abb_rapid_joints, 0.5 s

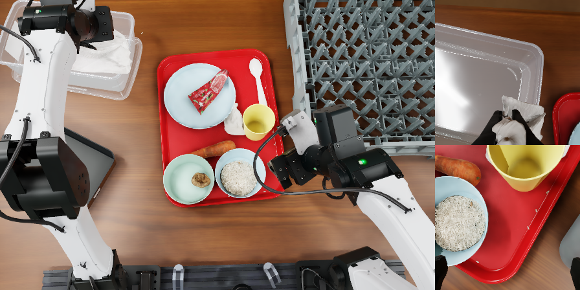R joints 16 68 44 -40 -13 -13, 253 -136 128, 33 34 -88, 53 -84 -12, 92. L joints 3 118 110 -46 2 0, 538 272 203, 58 -1 -81, 2 -100 3, 10. Camera 43 32 891, 30 -2 -95, -3 -100 1
T_ROB_R: MoveAbsJ [16.0,68.1,44.3,-39.9,-13.4,-12.7], vmax, fine, tool0;
T_ROB_R: g_MoveTo 92.4;
T_ROB_L: MoveAbsJ [3.3,118.3,110.2,-46.1,2.1,0.2], vmax, fine, tool0;
T_ROB_L: g_MoveTo 9.7;

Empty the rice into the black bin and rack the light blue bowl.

T_ROB_R: MoveAbsJ [18.0,76.6,52.4,-45.6,-16.0,-16.8], vmax, fine, tool0;
T_ROB_L: MoveAbsJ [8.0,122.6,118.5,-45.5,5.4,7.1], vmax, fine, tool0;
T_ROB_L: g_MoveTo 0.0;
